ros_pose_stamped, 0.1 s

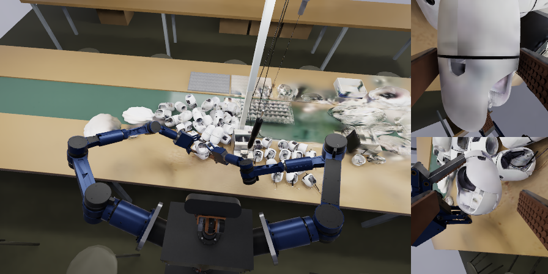R 444 37 195, 52 57 -64, -39 -50 -77, 75. L 490 77 149, 10 -73 -67, 62 -48 61, 69. Camera -183 19 1285, 55 3 -83, 9 -100 3
right_pose: {position: {x: 0.4443, y: 0.0368, z: 0.1947}, orientation: {x: -0.850, y: 0.308, z: -0.164, w: 0.395}}
right_gripper: {position: 0.0750}
left_pose: {position: {x: 0.4904, y: 0.0771, z: 0.1486}, orientation: {x: 0.857, y: 0.322, z: -0.091, w: 0.393}}
left_gripper: {position: 0.0693}

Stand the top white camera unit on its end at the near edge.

right_pose: {position: {x: 0.4457, y: 0.0375, z: 0.1946}, orientation: {x: -0.850, y: 0.308, z: -0.163, w: 0.394}}
left_pose: {position: {x: 0.4882, y: 0.0763, z: 0.1485}, orientation: {x: 0.869, y: 0.282, z: -0.073, w: 0.401}}
left_gripper: {position: 0.0589}
